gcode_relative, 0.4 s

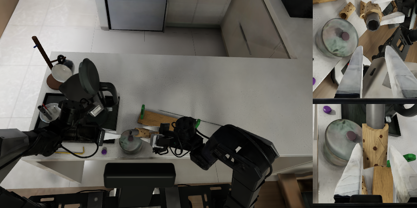R 267 -28 147, 36 82 -45, 86 -11 49, 34. L 243 80 193, 16 -84 -53, -56 -51 65, 28. Camera -5 -3 871, 48 -9 -87, -2 -100 9

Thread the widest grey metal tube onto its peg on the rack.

T1 G91 G1 X-6.0 Y3.8 Z0.2 A1.0 B-0.4 C-0.2 S31.9
T2 G91 G1 X1.0 Y-11.6 Z-2.5 A-1.3 B0.8 C1.2 S27.4
